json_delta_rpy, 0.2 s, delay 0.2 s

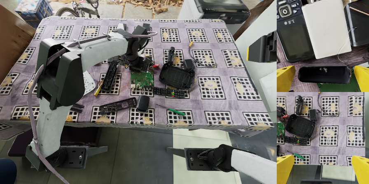R 275 -358 308, 46 0 -89, 0 -100 0, 94. L 449 16 25, 28 -9 -95, -31 -95 -1, 94. Camera 54 -5 542, 42 0 -91, 2 -100 0

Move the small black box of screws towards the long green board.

{"left": {"position": {"x": 0.3, "y": 0.4, "z": -0.9}, "rotation": {"roll": 0.0, "pitch": 0.0, "yaw": -0.4}, "grip": 0.95}}
